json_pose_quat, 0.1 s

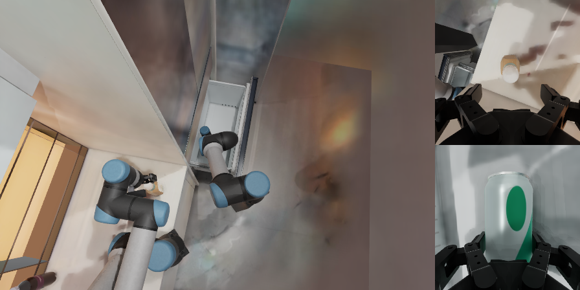R 471 -329 69, -35 -4 -94, 76 58 -30, 60. L 285 155 1058, 1 1 -100, 39 92 1, 85. Camera -15 -25 2083, 24 -17 -96, -58 -81 0
{"right": {"position": [0.471, -0.329, 0.069], "rotation": [0.148, -0.450, -0.876, 0.097], "gripper": 0.060}, "left": {"position": [0.285, 0.155, 1.058], "rotation": [0.003, 0.200, 0.980, 0.004], "gripper": 0.085}}

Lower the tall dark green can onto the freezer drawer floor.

{"right": {"position": [0.478, -0.332, 0.072], "rotation": [0.142, -0.451, -0.876, 0.096], "gripper": 0.027}, "left": {"position": [0.286, 0.155, 1.058], "rotation": [0.002, 0.200, 0.980, 0.004]}}
